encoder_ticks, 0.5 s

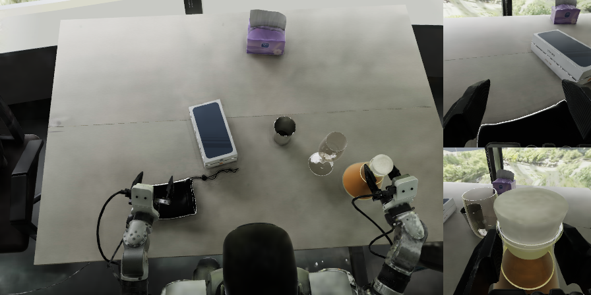R joints 4 -35 -48 -16 38 31 43, 275 -319 167, 97 22 -9, 22 -98 -2, 46. L joints 7 37 19 -30 -39 29 -12, 301 218 102, 94 -23 -25, -23 -97 2, 74. Camera -3 59 1077, 36 -1 -93, -6 -100 -1
2090,1651,1505,1864,2484,2402,2534,46,2131,2472,2263,1708,1605,2379,1916,74

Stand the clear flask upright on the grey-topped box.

2160,1679,1497,1698,2559,2420,2589,0,2131,2472,2263,1708,1605,2379,1916,75
